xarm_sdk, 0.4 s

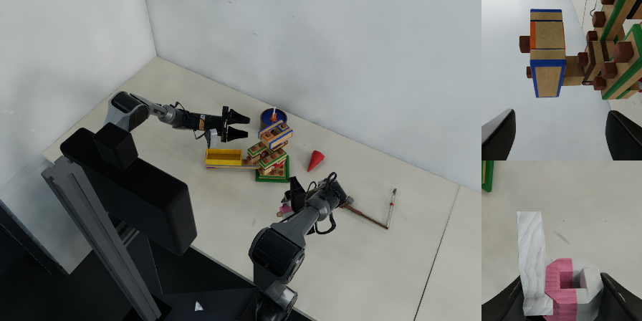R 229 -210 166, 6 48 -87, -57 -70 -43, 49. L 421 61 185, 45 -89 -8, 0 9 -100, 65. Camera -346 -411 1176, 51 33 -79, 53 -85 -1
right.set_servo_cartesian([229.0, -210.2, 166.4, -153.7, 13.4, -32.4])
right.set_gripper_position(423)
left.set_servo_cartesian([420.7, 61.2, 185.1, -94.5, 2.2, -153.6])
left.set_gripper_position(562)

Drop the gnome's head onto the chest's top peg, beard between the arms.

right.set_servo_cartesian([229.1, -210.3, 166.1, -153.8, 13.4, -32.4])
right.set_gripper_position(56)
left.set_servo_cartesian([364.6, 47.3, 198.9, -94.3, 6.0, -155.4])
left.set_gripper_position(570)
